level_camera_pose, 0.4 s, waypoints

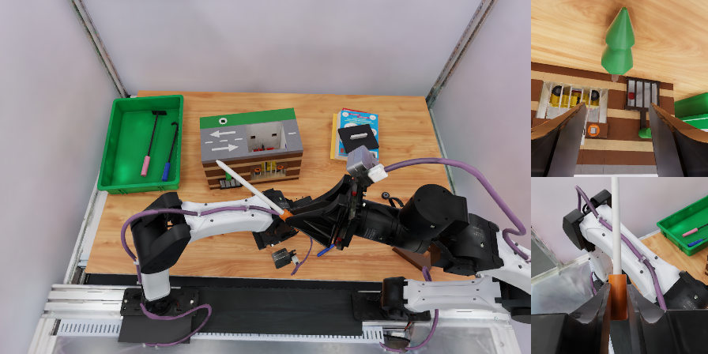R 47 506 224, -96 0 29, 28 29 92, 16. L -8 866 393, -11 92 37, -91 5 -40, 56. Camera 960, 0 86 51, 100 0 0
R512626306404500529528529592016 L498716348489592537409505460056

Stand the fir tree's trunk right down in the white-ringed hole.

R512626306404500529528529592000 L498720348487593535406500466056
